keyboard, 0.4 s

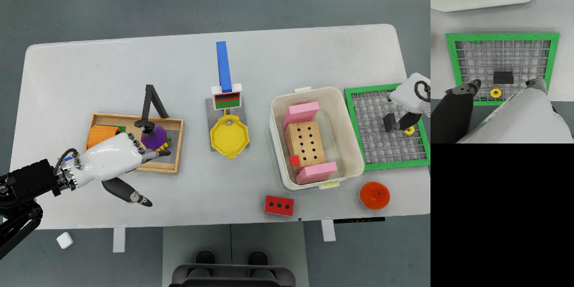R 422 810 319, 9 100 2, -8 -1 100, 63, tips 42 84 228, 51 165 223, 11 109 168, -6 123 161, -22 138 155. L -177 710 145, 57 81 -13, 36 -10 93, 91, tips -66 62 229, -74 177 215, -16 105 170, 1 120 164, 17 134 159. Camera 869, -5 96 29, 100 5 0

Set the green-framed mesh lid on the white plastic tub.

R> d12 f6 w2 k1 l2 z3 L> z3
